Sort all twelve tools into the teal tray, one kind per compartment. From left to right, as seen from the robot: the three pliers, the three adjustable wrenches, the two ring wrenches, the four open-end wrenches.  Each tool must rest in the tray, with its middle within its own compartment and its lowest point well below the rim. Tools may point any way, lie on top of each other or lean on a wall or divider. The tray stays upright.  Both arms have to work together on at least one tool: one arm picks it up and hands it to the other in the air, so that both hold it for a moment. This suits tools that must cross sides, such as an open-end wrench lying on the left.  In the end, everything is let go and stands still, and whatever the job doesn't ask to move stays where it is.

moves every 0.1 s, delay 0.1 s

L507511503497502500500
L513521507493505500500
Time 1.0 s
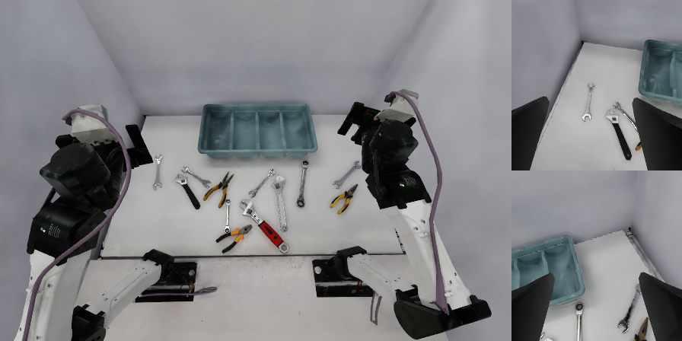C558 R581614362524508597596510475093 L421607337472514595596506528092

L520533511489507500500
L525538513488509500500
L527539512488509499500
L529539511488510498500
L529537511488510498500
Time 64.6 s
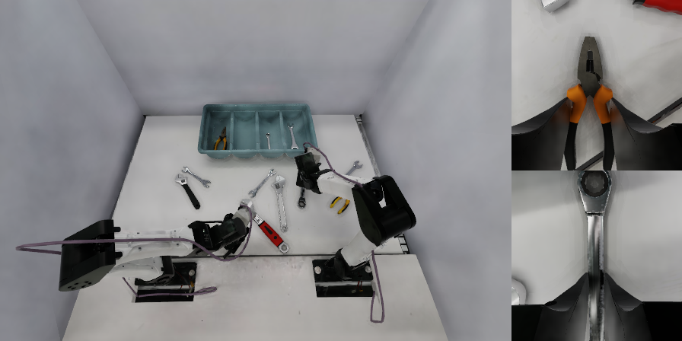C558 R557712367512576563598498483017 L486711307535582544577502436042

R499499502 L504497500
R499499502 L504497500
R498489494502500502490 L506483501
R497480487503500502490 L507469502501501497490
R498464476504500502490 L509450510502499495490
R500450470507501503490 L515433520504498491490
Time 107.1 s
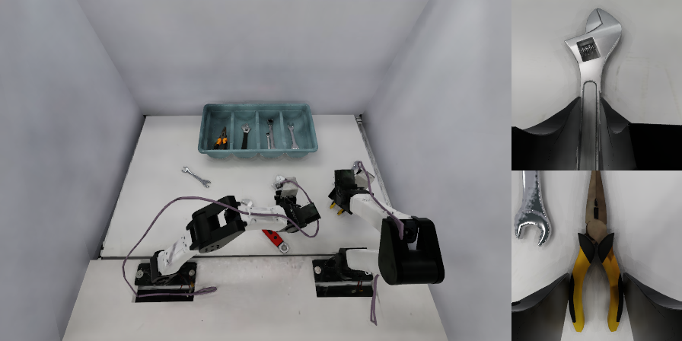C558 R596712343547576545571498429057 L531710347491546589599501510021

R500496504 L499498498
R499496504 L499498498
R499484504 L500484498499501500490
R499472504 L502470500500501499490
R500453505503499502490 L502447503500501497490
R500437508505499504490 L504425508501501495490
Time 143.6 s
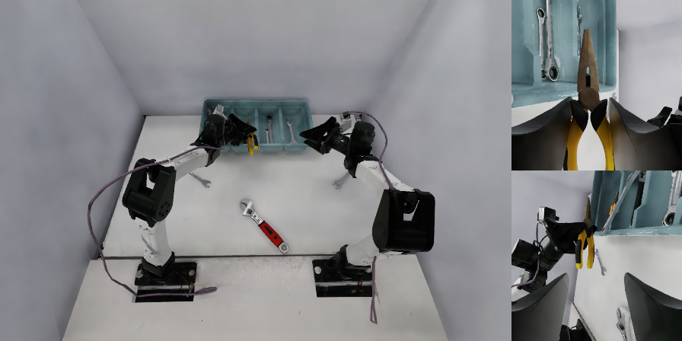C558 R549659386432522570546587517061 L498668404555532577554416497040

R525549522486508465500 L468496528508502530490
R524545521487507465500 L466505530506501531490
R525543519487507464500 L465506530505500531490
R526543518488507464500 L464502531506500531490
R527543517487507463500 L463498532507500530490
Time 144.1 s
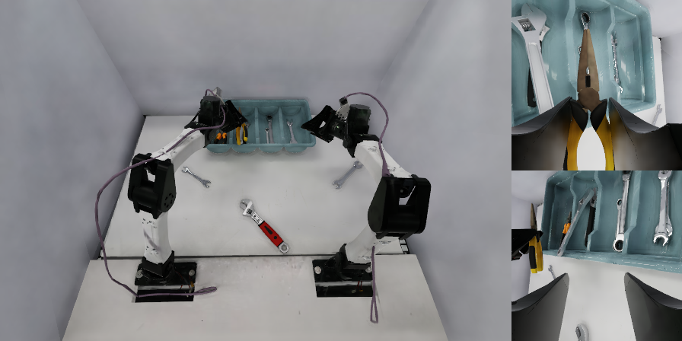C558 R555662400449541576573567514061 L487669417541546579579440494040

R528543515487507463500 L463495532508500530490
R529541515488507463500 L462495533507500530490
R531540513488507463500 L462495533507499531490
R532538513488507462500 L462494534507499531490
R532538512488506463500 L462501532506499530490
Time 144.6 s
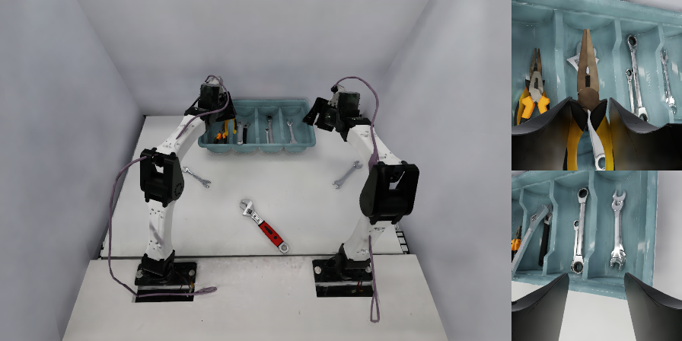C558 R560665412468552579591541510061 L477671429524552582594467493040

R532537510488506464500 L463506531506499529490
R528537500487505471500 L470506522504500522490
R525542494486505476500 L478515516503501516490
R522546490486504479500 L485520512503501510490
R520549491487504481500 L490522512504502506490
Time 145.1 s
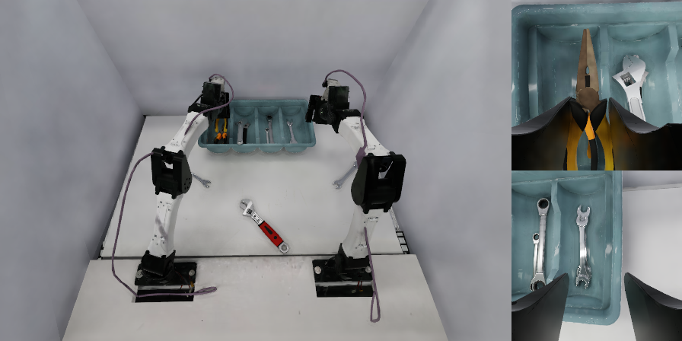C558 R565671421487557581599514506061 L467680437508556582600496493040

R517556490488503484500 L494531512504502504490
R515561488488503487500 L495538513504502502490
R514558485488502489500 L496528512504501501490
R513556485488502491500 L497519512506501500490
R512551485489502491500 L498510512507501499490
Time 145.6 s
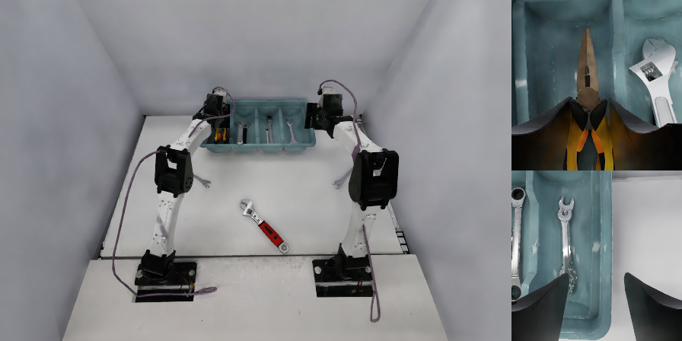C558 R567682422492559580600507505061 L466697438506560580600500493040

R511543485489502492500 L498507511508501499490
R511538484489502492500 L498509510507501499490
R511533484488502492500 L498507509507501499490
R511532482488502492500 L497504508506501500490
R511532482487502492500 L497501507505501500517
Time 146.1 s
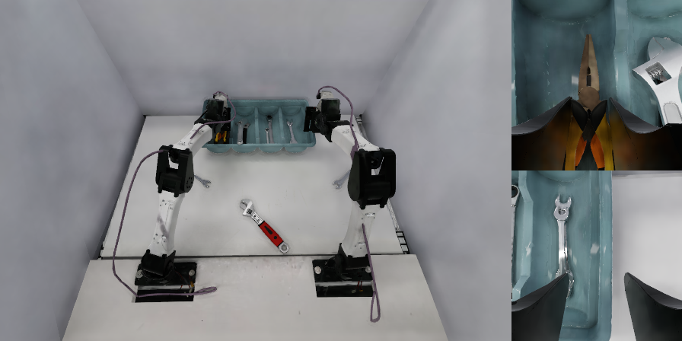C558 R567684423492557582600507505061 L466700439506557582600499493040

R511532481487502492500 L497499506504501500517
R511533480486502492500 L497499506504501500517
R511533480486502492500 L497500504503502500500
R511533480486502492500 L497501503
R511533480486502492500 L497502503
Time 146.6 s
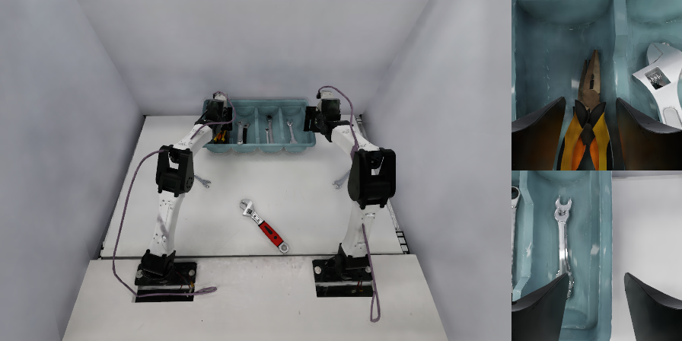C558 R567684423492557582600507505061 L466699440506555583600499493056

R511533480486502492500 L497503502
R510532480486502493500 L497489501500501500500
R508529481487501494500 L497475501498500501500
R505522483489500496500 L495460497497499501500
R503515486491500497500 L494450493496498500500
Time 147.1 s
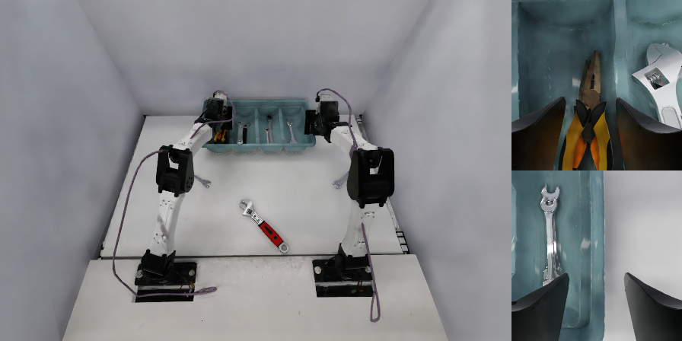C558 R569689421497561579600502503061 L466696441506556583600499494056

R502513487492500498500 L492453486494498500500
R501512487493500499500 L493469485493498500500
R501512488493500499500 L484479477493498500500
R501512488493500499500 L476491470491497500500
R501510489493500499500 L473495468491497500500
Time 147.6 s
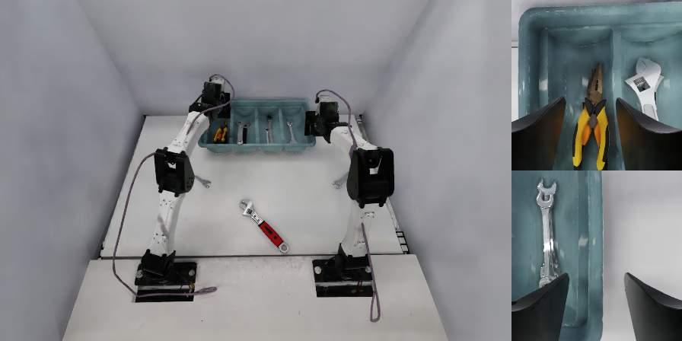C558 R569690421497562578600501503061 L464683438503559581600501496056

R501510489493500499500 L469478467496497499500
R501510489493500499500 L468467468501498497500
R501510489493500499500 L469467465502498497500
R501510489493500499500 L471473469504499496500
R501509490494500499500 L475482474505500497500
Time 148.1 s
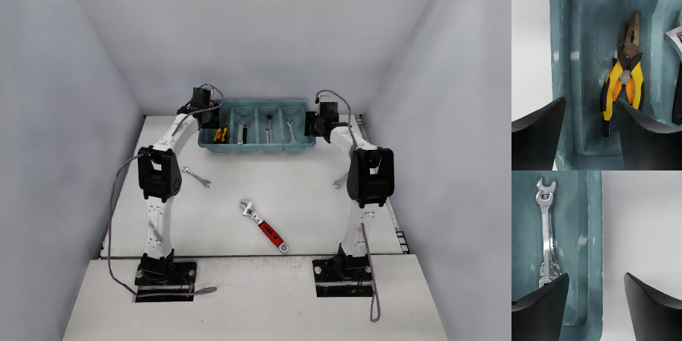C558 R569691420497564577600501503061 L450684422496569572600504502056

R500506492496500499500 L483490480505501497500
R500504495 L492497490505502497500
R500502497 L499499498506503497500
R500502497 L502499501507504497500
R501502497 L502498501506504497500
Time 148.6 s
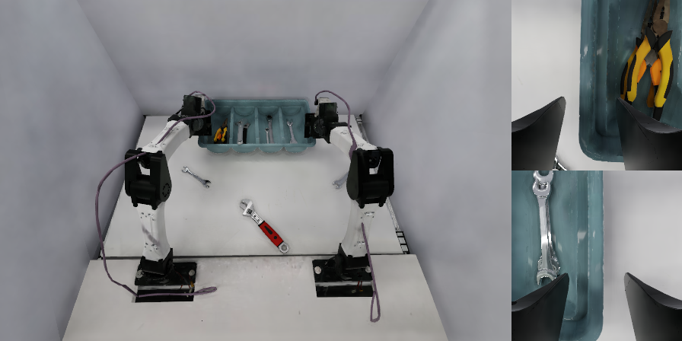C558 R569692419498566575600500503061 L444690416494570571600504505056

R501502497 L502493501506504497500
R501502497 L502489503507504497500
R501502497 L502490502506504497500
R501502497 L502492501506504497500
R501501497 L502493501505503497500
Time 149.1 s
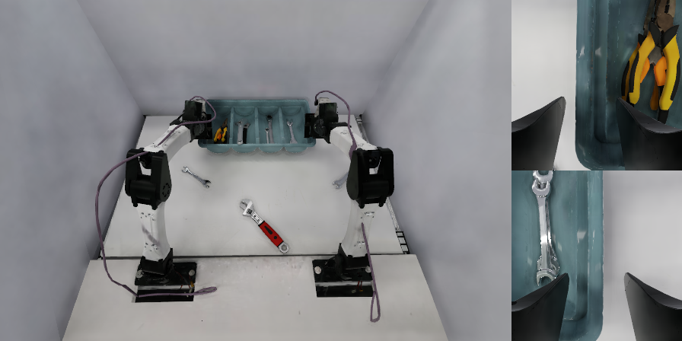C558 R569692418498566575600500503061 L445693416495570572600503504056

R500500498 L501494501505503497500
L501492501505503497500
L501491501505503497500
L501489500504503498500
L502488501504503498500
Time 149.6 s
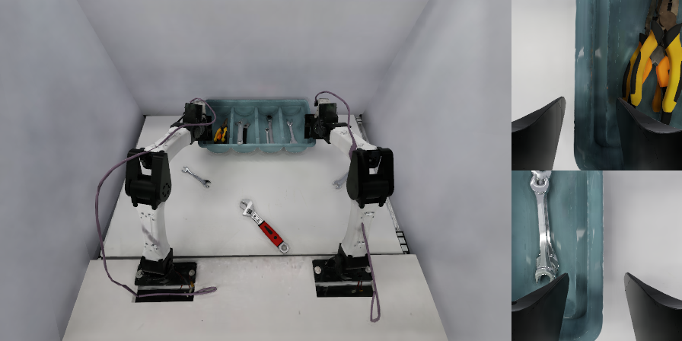C558 R569693418498567575600500503061 L445695416495569572600503505056

L502488500504503498500
L502488500504503498500
L502488500504503498500
R500498500 L502488500504503498500
R500498500 L502488500504503498500
R500498500 L501488500503503498500
R500498500 L501486501503503498500
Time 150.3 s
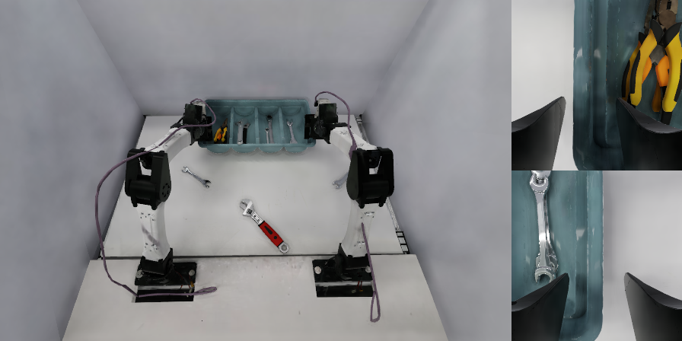C558 R569693418498567574600500503061 L445695416496569573600502504056

R500497501 L500488502503502499500
R500497501 L500493501
R500497501 L501496500
R500497501 L501497500
R500497501 L501497499
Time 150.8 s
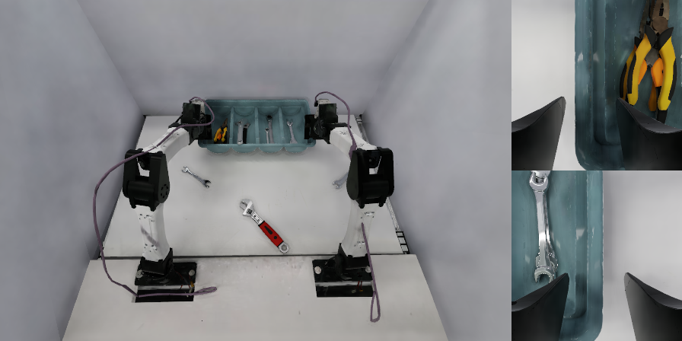C558 R569693418498567574600500503061 L445693417498567574600501502056

R500497501 L501497500
R500497501 L501497499
R500497501 L501497499
R500497501 L501497499
R500497501 L501497499
R500497501 L501497500
R500497501 L500497500
R500497501 L500497500
R500497501 L500497500
R500497501 L500498500
R499497501500500501485 L497498500500500500489
R498497501500500501485 L493498500500500500489
R498497501500500501460 L493498500500500500460
R498497502501500501460 L494498500500500500460
R498496502501500500463 L497498499500500500464
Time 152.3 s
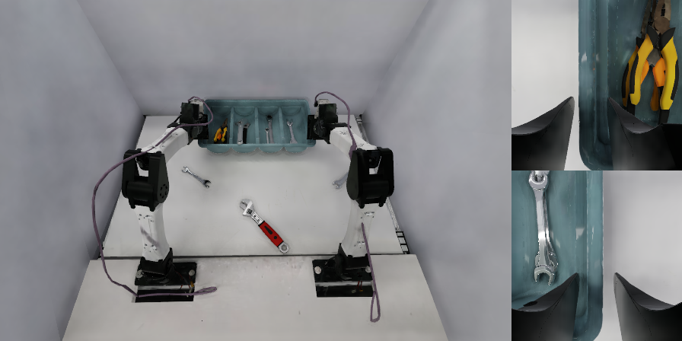C558 R568693417497567574600501503022 L444692417499567574600500501021

R501496502501501499479 L498499499500500500480
R502496502501501499479 L497499499500500501480
R502496502501501499479 L497499499500500501480
R502496499 L498499495
R502496495 L498499492
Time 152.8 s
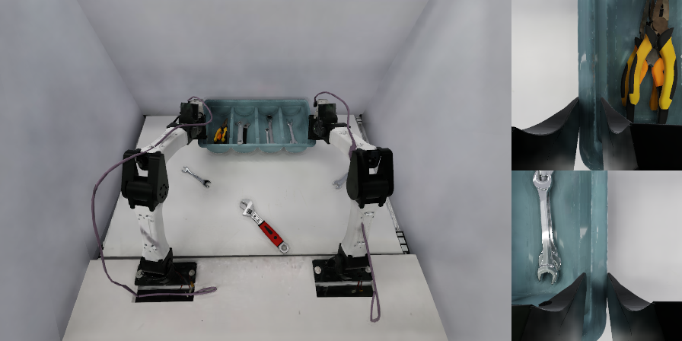C558 R568693417497567574600501503022 L444692417500566575600499501021

R503496491 L498499487
R503497486 L499499483
R503497483 L498499481
R504496483 L498499481498499502490
R504496488 L497499486498499503490
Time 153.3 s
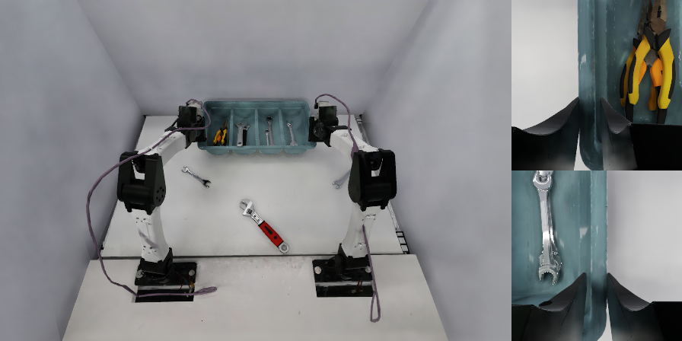C558 R568693413497567574600502503022 L444692413501566575600497501021

R505496490 L497499487499499503490
R505496490 L498498488499499503490
R505496489 L498499487499499503490
R505496488 L498499486498499504490
R506496488 L498498487499499504490
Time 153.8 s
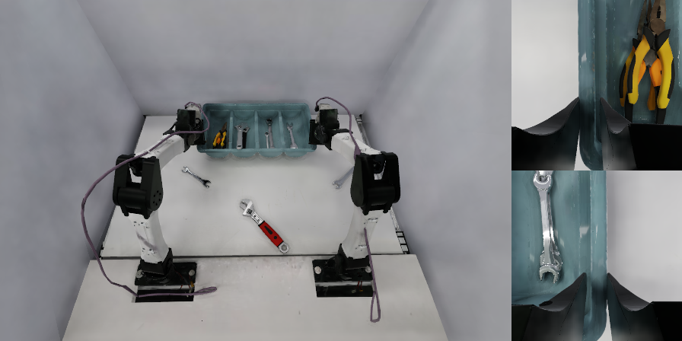C558 R568693410496567574600503502022 L444692409501566575600496502021

R506496490501500497490 L498498489499500504490
R506496493501500497490 L499498492499500504490
R506496496501500497490 L499498495499500504490
R506496498501500497490 L499498496499500504490
R506496498501500497490 L498498496499500504490
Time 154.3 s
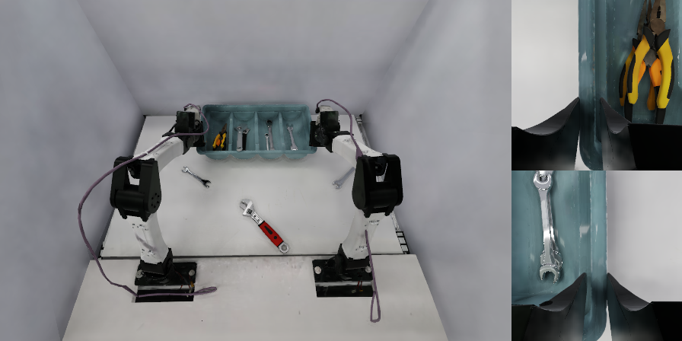C558 R568693408496567574600504502021 L444692407501566575600496502021

R506496498501500496490 L499498496499500504490
R506496498501500497490 L499498496499500504490
R506496498501500497490 L499498496499500504490
R506496498501500497490 L499498496499500504490
R506496498501500497490 L499498496499500504490
R506496498501500497490 L499498496499500504490
R505496498501499497490 L498499496499500504490
R504496498501499497490 L498499497499500504490
R503496500501499497490 L498498498499500504490
R503496500501499497490 L498498499500500504490
R503496501501499497490 L498498499500500504490
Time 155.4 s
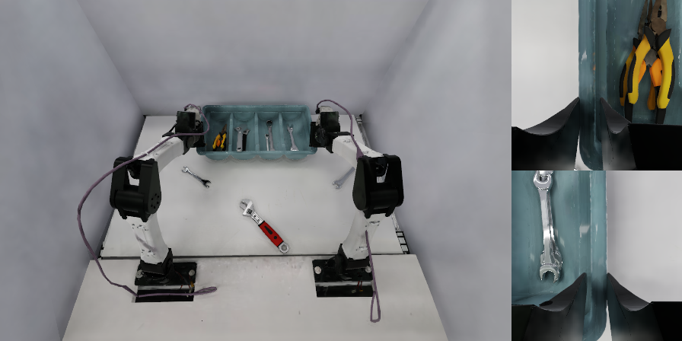C558 R568693407496567574600503502021 L444692407501566575600497502021

R503496501501499497490 L498498499500500504490
R503496501501499497490 L498498500500500504490
R503496501501499497490 L498498500500500504490
R503496501501499497490 L498498500500500504490
R503496501501499497490 L498498500500500504490
R503496501501499497490 L498498500500500504490
R503496501501499497490 L498498500500500503490
R503497501501499497490 L498498500
R502497501501499497490 L498498501
R502497501501499497490 L498498501
R502497501 L498498501
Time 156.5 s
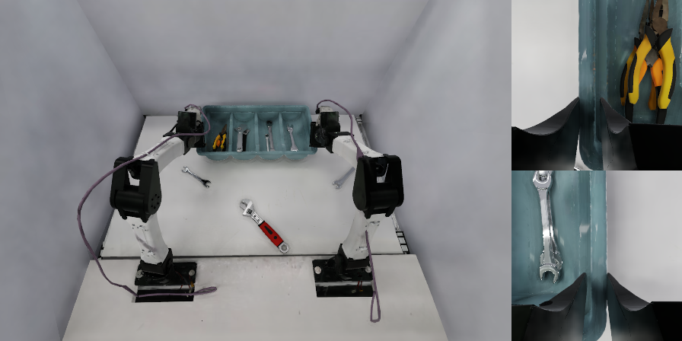C558 R568693407496568574600503502021 L444692406499567574600498503021

R504497504 L499498504
R506497507 L501498507
R506497509 L502498509
R507496510 L502498511
R506496510 L502498511
R506496510 L502498513
R505496511502500499525 L501498514502501500525
R505496511502500499525 L501498514503501500525
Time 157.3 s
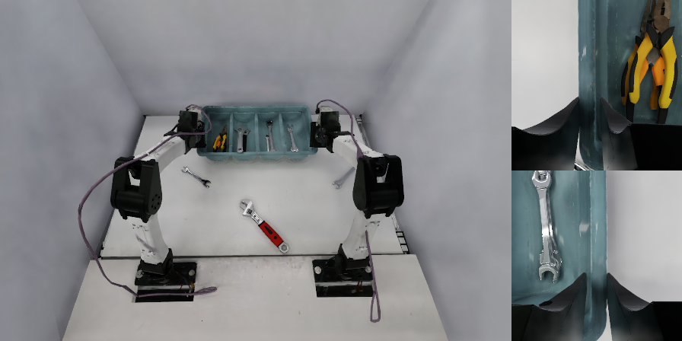C558 R569693407496568573600501504022 L444692405498568573600500503022

R505496511502501499523 L501498514503501500523
R499500508501503505500 L503504511502500496500
R495503506500503508500 L505506510501499493500
R494503506500503509500 L506506510501499492500
R494503506500504509500 L507506510501499492500
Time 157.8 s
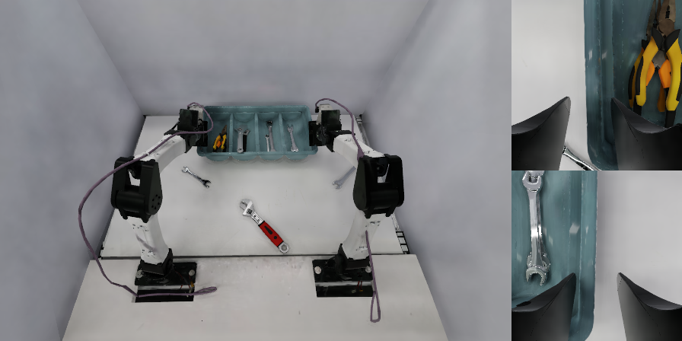C558 R571692408500567574600493507045 L443690406495567574600507501045

R495490503500504509500 L508493507501499491500
R495478500500504509500 L508480503501500491500
R503464491499509509500 L514464493501504491517
R510454483499514510500 L519451484502509490517
R521470476498520512500 L528460477502516489512
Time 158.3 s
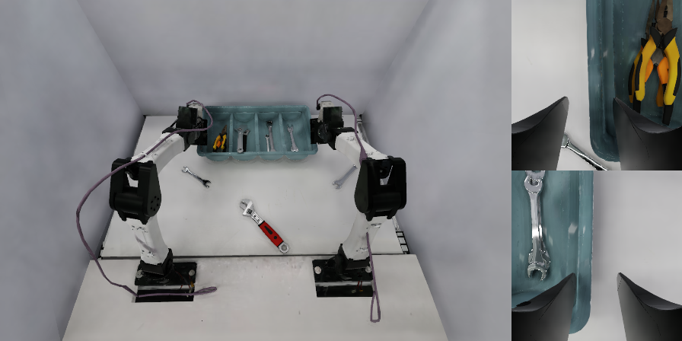C558 R573682406503566575599490505045 L443683403495567574600509499061

R528492473496525513500 L534476474501521488500
R521513479494522514500 L531499481498519488500
R521533477492524514500 L533521477494521489500
R521541475491525515500 L536528476494523489500
R517536479493522514500 L533525479494520489500
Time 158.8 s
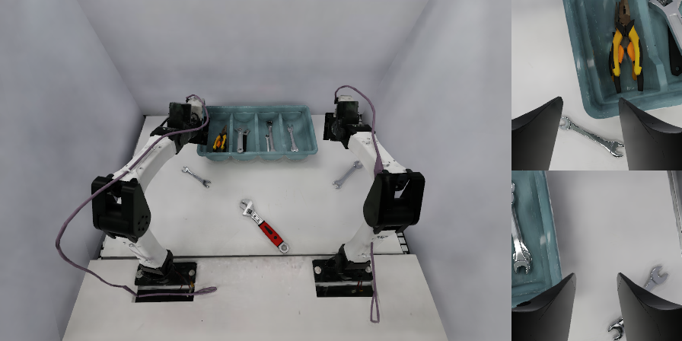C558 R585676398518566573598491484045 L449675394512566575597507479062

R522529479496525514500 L536514480498521487500
R524525479498526514500 L538505482500523486500
R518524482498523514500 L533508484499520487500
R521527481498525514500 L536508481499522487500
R522529480498527513500 L538510479498523487500
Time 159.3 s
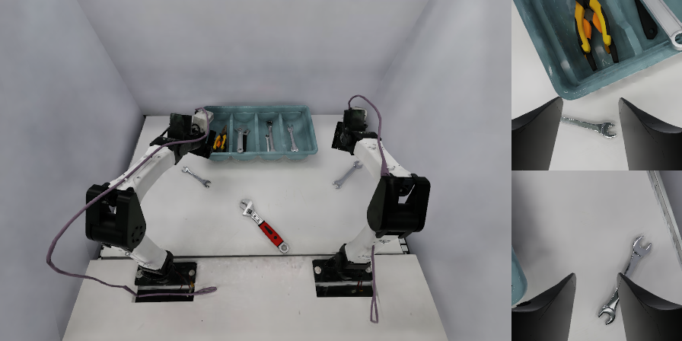C558 R596680390532569565593492464045 L456676385529566569591504458062

R517530481498524513500 L535511481498520487500
R520531479498526513500 L537509478498522487500
R522532478499527513500 L538508476498524487500
R517529482500524512500 L534508479497520487500
R514539484500524512500 L536508476497523487500
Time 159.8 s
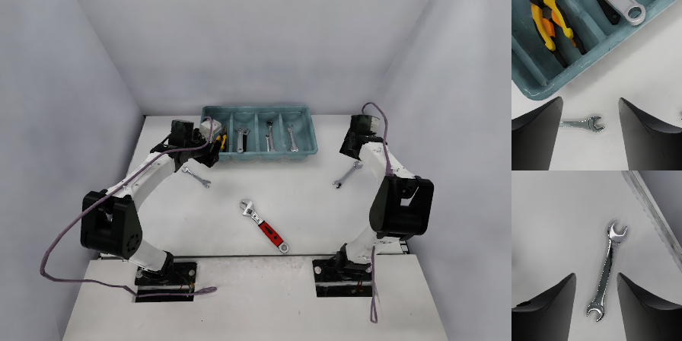C558 R605685383543571556584492446045 L463678377544565561580503440062

R509547488500524511500 L538509472496525487500
R503550492501521511500 L541511466495528487500
R501550498501519511500 L544511461495530487500
R498543502502515510500 L544511458494531487500
R497535504502513510500 L542512456493532487500
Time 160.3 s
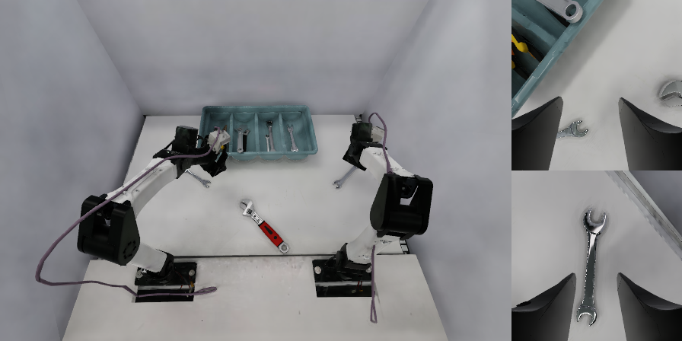C558 R610694378550573547574492433045 L474680366563562546558502418062

R496529503503511510500 L541512455492532488500
R495526503502510509500 L540513453491532488500
R495526503502509509500 L539513451490531489500
R495527502501509509500 L538514450488531489500
R495527502501509510500 L537515449488531490500
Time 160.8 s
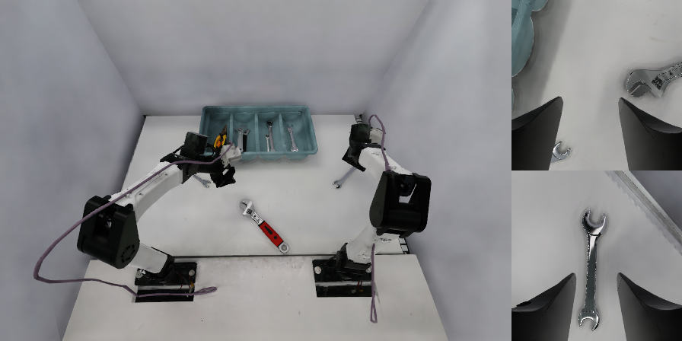C558 R610694378551572547573492432045 L486681353577560523526504403062

R495527502501509510500 L536516449487531490500
R494527502501509510500 L536517450486531491500
R494527502501509510500 L535517451485530491500
R494527502501509510500 L534513452485530491500
R494527502501509510500 L535507454486529491500
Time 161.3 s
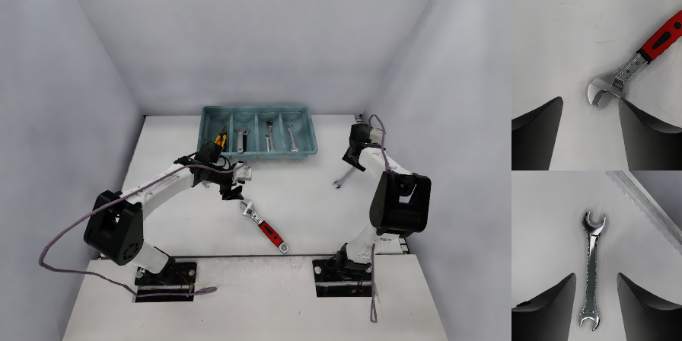C558 R610694378551572547573493432045 L495685339580560496493502400062

R494527502501508510500 L535504455487529491500
R495525501501508509500 L534505454486528491500
R495521502502507508500 L532506453485528492500
R495520502502507508500 L530507454484527493500
R494521501502507508500 L522504465484519494500
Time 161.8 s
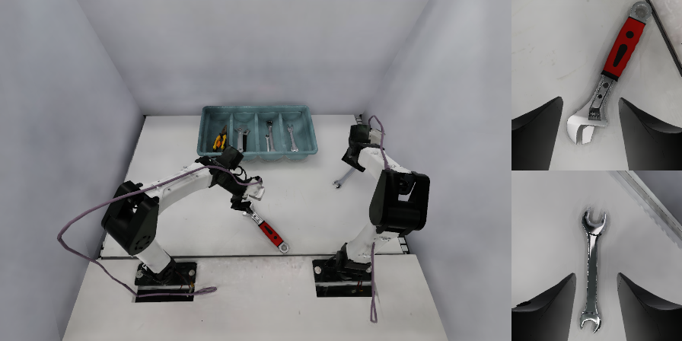C558 R610696378551573546572493431045 L507688325573559465454505411062

R494520501501507508500 L518508468483518494500
R494520501501507508500 L515511472483517495500
R494520501501507508500 L515511475482515496500
R494520501501507508500 L511514477482513496500
R495520501501507508500 L506513481482510497500
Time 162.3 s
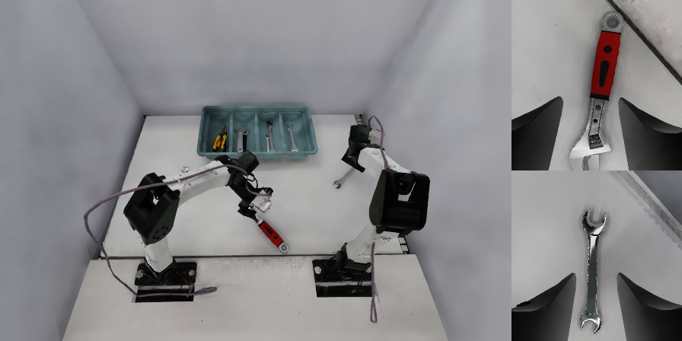C558 R610696378551573546572493431045 L512692318563559449434506425062

R495520501501507508500 L505512485482508496500
R494520501501507508500 L506511487482506497500
R494520501501507508500 L505509486482504497500
R495520501501507508500 L505507487482502498500
R495520501501507508500 L506507487482501498500
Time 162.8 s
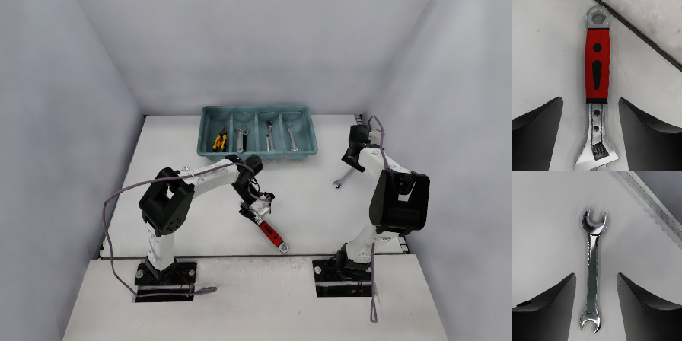C558 R610696378551573546572493431045 L511697317556558441425507435062

R494520501501507508500 L506508488481501498500
R494520501501507508500 L506508489481500499500
R494520501501507508500 L506505489481498500500
R495520501501507508500 L505502489481495500500
R495520501501507508500 L505500489481494500500
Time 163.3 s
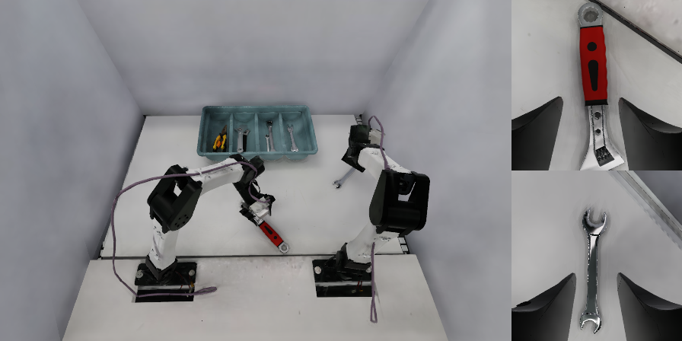C558 R610696378551573546572493431045 L512699317553558438420507440062

R495518501502507508500 L506500490481494500500
R495513501502506507500 L506500490481494500500
R495512501503506507500 L506500490481493500500
R495512501502506507500 L506500490481493500500
R495512501502506507500 L506500490481493500500
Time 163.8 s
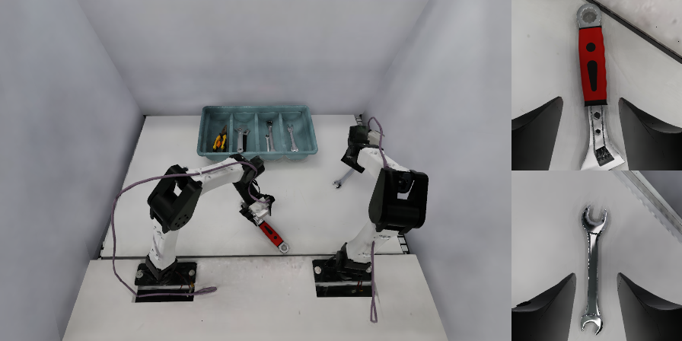C558 R610698378551574544571493430045 L511699317552558437420508441062

R495512501502506507500 L506500490481493500500
R495512501502505507500 L506500490481493500500
R495512501502505507500 L506500490481493500500
R495512501502505507500 L506500490481493500500
R495512501502505507500 L506500491482493500500
R495512501502505507500 L505497493485494500500
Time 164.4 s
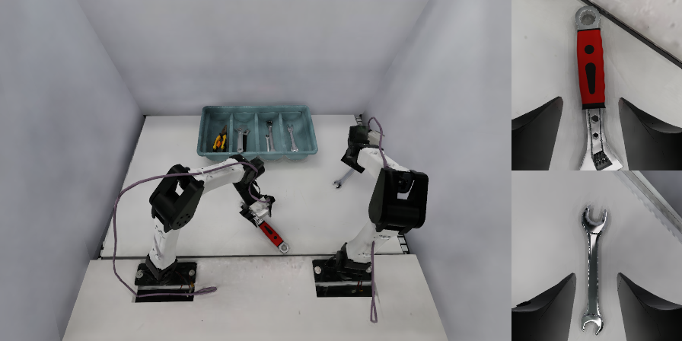C558 R610698378551574544571494429045 L512701315552555434421502439062

R495512501502505506500 L506492496489495498500
R496510501501504505500 L506489497492496497500
R497505501501503504500 L506490498493496497500
R498501502502502503500 L505491498493496497500
R498500502502502502500 L505491498493496497500
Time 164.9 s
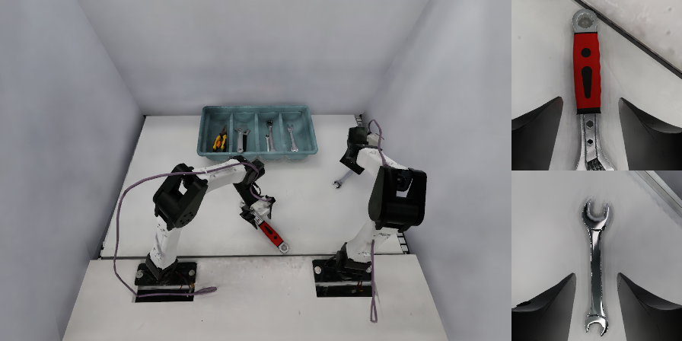C558 R609701378549576543569497427045 L512701315552553433422499438062

R498500501 L505491498493496497500
R498500501 L505491498493496497500
R498500501 L505491498493496497500
R498500501 L505491498493496497500
R498500501 L505492498493496497500
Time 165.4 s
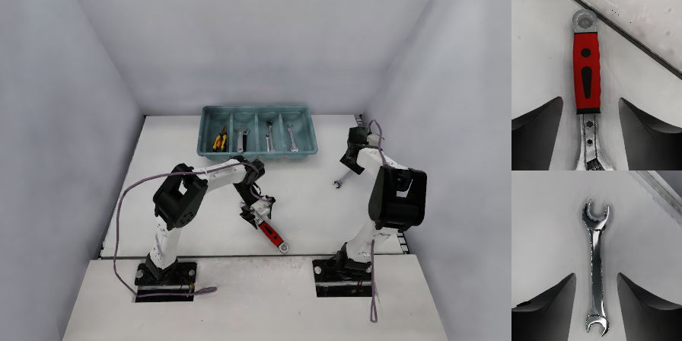C558 R609701378549576543568498427045 L512701315552553433422499438062

L505492498494497497500
L504493499495497497500
L504494499495497497500
L504494499496498497500
L504494498496498497500
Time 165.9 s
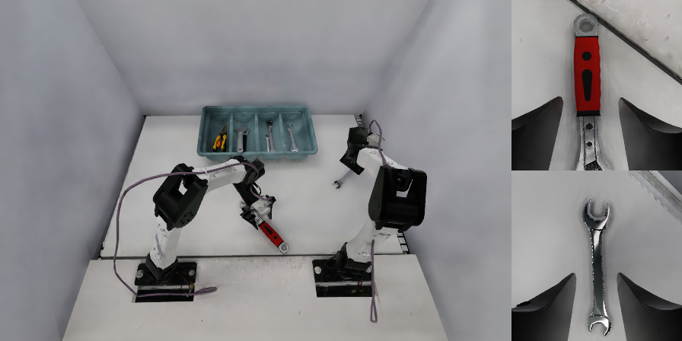C558 R609701378549576543567499426045 L512700314553551433422498437062

L504494499496498497500
L504494499496498497500
L504494499496498497500
L504494499496498497500
L504494499496498497500
L504494499496498497500
L503495499496498498500
L502497499497498499500
L501498500
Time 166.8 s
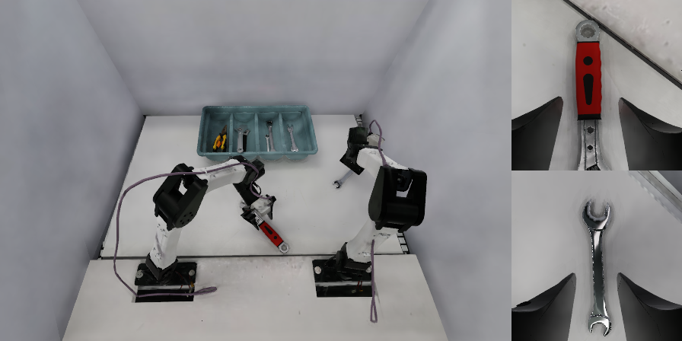C558 R609701378549576543567499426045 L513699314555548432423498436062

hold
hold
hold
R502507501
R504515502
R504523502 L501507503
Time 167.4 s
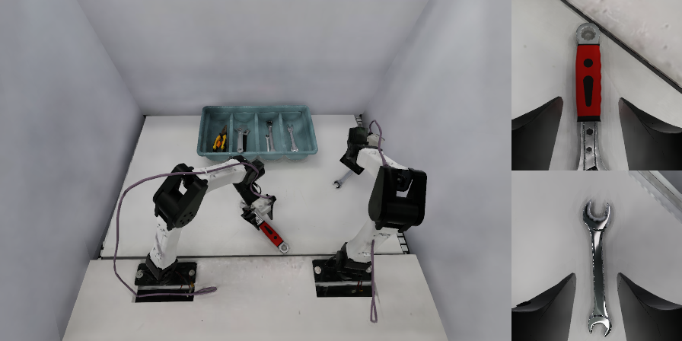C558 R609702379549576544567500426045 L513699314556547432423497436062

R504528502 L501515505500498500500
R504527502 L501522505
R504524504 L501527504
R504521505 L499529501
R503520505 L498530499
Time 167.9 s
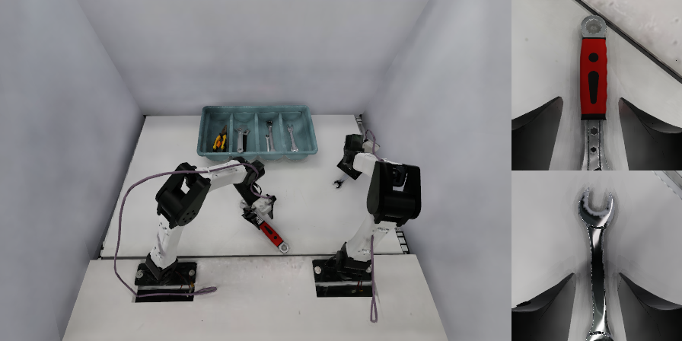C558 R609712378548577543567499426045 L514704315557547433424497435062

R503515503 L498522499
R502515498 L498520499
R501515494496500500500 L498518499
R501515492495500501500 L497518498
R500516492495500501500 L497516497
